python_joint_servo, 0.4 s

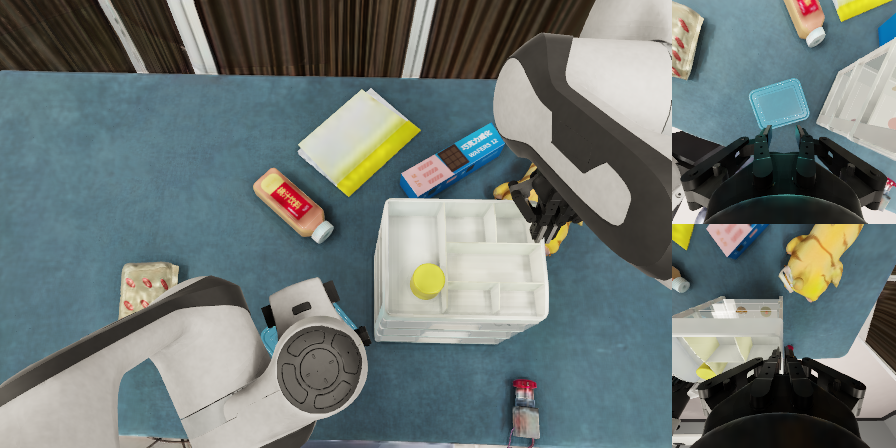R joints 13 0 -14 -124 -2 104 -49, 443 -268 240, -35 -3 -94, 7 -100 1, 5. L joints -32 -14 -12 -166 15 157 -129, 275 16 114, 16 5 -99, 45 -89 3, 38. Camera 184 -22 852, 37 4 -93, 9 -100 -1
right.servo_j([0.222, 0.006, -0.245, -2.156, -0.036, 1.809, -0.862])
right.gripper.move(0.005)
left.servo_j([-0.550, -0.237, -0.202, -2.906, 0.269, 2.749, -2.250])
left.gripper.move(0.038)

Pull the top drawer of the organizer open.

right.gripper.move(0.000)
left.servo_j([-0.539, -0.253, -0.396, -2.845, 0.439, 2.711, -2.447])
